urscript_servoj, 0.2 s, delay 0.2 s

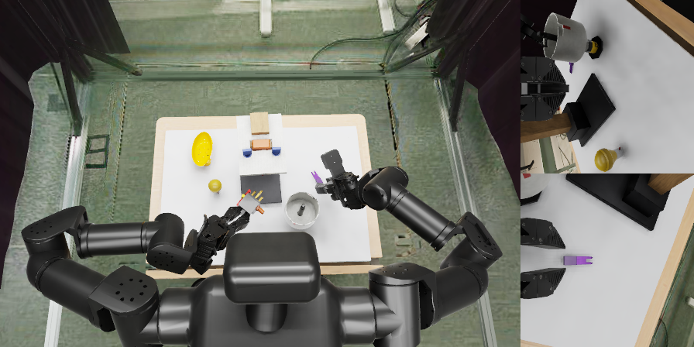R joints -25 -58 48 -111 -81 51 -28, 414 -222 56, 36 18 -91, 44 -90 -1, 29. L joints -56 63 -93 -147 -94 -27 -57, 288 54 178, 54 -46 -71, 65 76 0, 12. Camera 3 16 1334, 34 -1 -94, -2 -100 1
servoj([-0.4304, -1.0122, 0.8306, -1.9358, -1.4131, 0.8925, -0.4844]) # right
rq_move(186) # right
servoj([-0.9830, 1.0994, -1.6227, -2.5713, -1.6346, -0.4664, -0.9873]) # left
rq_move(226) # left

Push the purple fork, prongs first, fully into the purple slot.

servoj([-0.4328, -1.0083, 0.8349, -1.9251, -1.4066, 0.8956, -0.4803]) # right
rq_move(184) # right
rq_move(255) # left
